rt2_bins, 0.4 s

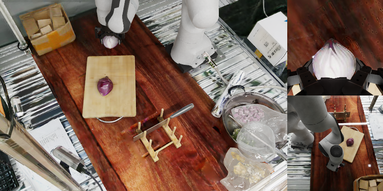R 292 -240 45, 0 -2 -100, -87 49 -1, 77. Camera 578 556 1000, -25 -41 -88, -87 49 2

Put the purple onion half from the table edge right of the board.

0 128 126 120 128 128 128 142
